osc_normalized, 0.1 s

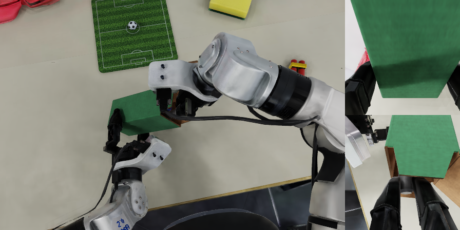R 303 -28 142, -2 39 -92, 97 -22 -11, 15. L 327 70 68, 97 -15 -17, -23 -57 -79, 64. Camera 103 28 672, 34 -7 -94, -20 -98 0

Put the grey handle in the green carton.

[0.003, 0.017, -0.015, -0.006, 0.005, 0.004, 1.00, 0.000, 0.000, 0.000, 0.000, 0.000, 0.000, 0.44]
